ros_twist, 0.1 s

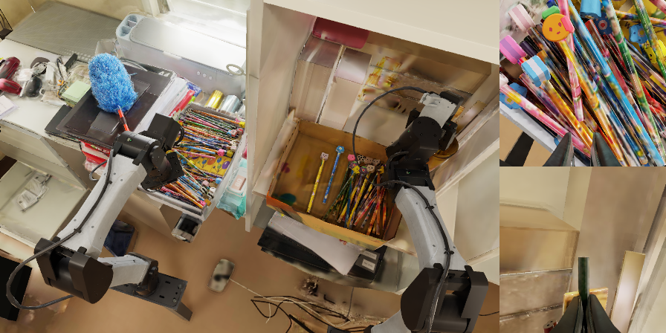R 513 -327 398, 81 -58 10, -58 -79 20, 6. L 245 315 201, 25 11 -96, 62 -78 7, 14. Camera -97 -2 962, 50 13 -86, 28 -96 2

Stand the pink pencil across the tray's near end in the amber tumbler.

right_twist: {linear: {x: 0.000, y: 0.000, z: 0.000}, angular: {x: 0.00, y: 0.00, z: 0.00}}
right_gripper: {position: 0.000}
left_twist: {linear: {x: 0.001, y: 0.002, z: -0.030}, angular: {x: 0.02, y: 0.13, z: -0.03}}
left_gripper: {position: 0.014}
